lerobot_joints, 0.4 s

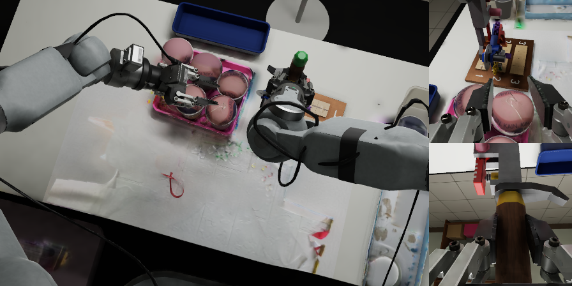R joints 21 73 -90 95 -50 -19 -65, 566 -20 265, 69 -4 -72, 7 100 1, 28. L joints 4 -42 70 -64 -55 -22 46, 495 136 202, 15 -83 -54, -98 -18 0, 35. Camera 142 42 1317, 22 6 -97, 26 -97 0
{"right_j1.pos": 21.2, "right_j2.pos": 73.0, "right_j3.pos": -90.3, "right_j4.pos": 94.8, "right_j5.pos": -50.1, "right_j6.pos": -19.3, "right_j7.pos": -64.8, "right_grip.pos": 28, "left_j1.pos": 4.4, "left_j2.pos": -41.8, "left_j3.pos": 69.5, "left_j4.pos": -63.6, "left_j5.pos": -54.7, "left_j6.pos": -21.6, "left_j7.pos": 45.9, "left_grip.pos": 35}

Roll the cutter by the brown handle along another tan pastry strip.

{"right_j1.pos": 19.9, "right_j2.pos": 72.5, "right_j3.pos": -89.4, "right_j4.pos": 94.5, "right_j5.pos": -51.0, "right_j6.pos": -18.7, "right_j7.pos": -65.2, "right_grip.pos": 0, "left_j1.pos": 4.4, "left_j2.pos": -41.8, "left_j3.pos": 69.5, "left_j4.pos": -63.6, "left_j5.pos": -54.7, "left_j6.pos": -21.6, "left_j7.pos": 45.9, "left_grip.pos": 36}
